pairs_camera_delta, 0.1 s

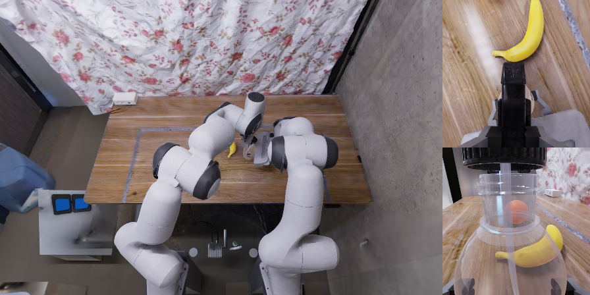R 155 12 1384, -90 8 42, 16 -84 52, 58. L 148 -55 1275, 2 53 85, 38 -79 49, 16. Camera 1248, -2 -53 -85

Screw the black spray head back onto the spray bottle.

R: position x=+0 y=+0 z=+0 grip=-41 | L: position x=+1 y=+5 z=+9 rotation rx=+0.0 ry=-0.9 rz=-1.3 grip=-16
